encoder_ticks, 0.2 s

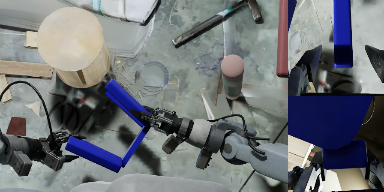R joints -32 42 -65 94 -82 -15 40, 280 73 299, 25 97 4, -48 9 87, 40. L joints 94 -13 1 -102 24 -27 7, 172 228 159, 15 -69 -71, -84 28 -46, 65. Camera 106 31 1441, 18 2 -98, 10 -99 0
1678,2530,1309,3112,1116,1880,2501,40,3119,1897,2064,883,2316,1736,2131,65

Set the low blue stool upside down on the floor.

1678,2530,1309,3112,1116,1880,2501,0,3102,1863,2070,894,2327,1740,2152,64
